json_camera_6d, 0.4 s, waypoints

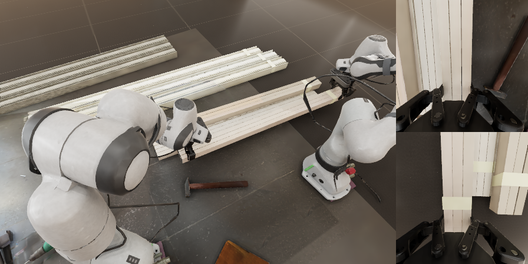R 788 -216 1234, 0 56 83, -41 -76 51, 64. L -52 99 1027, -1 56 83, 41 76 -51, 64. Camera 979, 0 -56 -83
{"right": {"position": [0.788, -0.216, 1.234], "rotation": [-0.910, 0.345, -0.229, -0.414, -0.756, 0.507], "gripper": 0.064}, "left": {"position": [-0.052, 0.099, 1.027], "rotation": [0.914, -0.328, 0.239, 0.406, 0.759, -0.509], "gripper": 0.064}}

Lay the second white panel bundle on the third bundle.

{"right": {"position": [0.731, -0.229, 1.223], "rotation": [-0.917, 0.331, -0.220, -0.398, -0.757, 0.518], "gripper": 0.024}, "left": {"position": [-0.117, 0.071, 1.023], "rotation": [0.921, -0.323, 0.218, 0.390, 0.760, -0.521], "gripper": 0.023}}
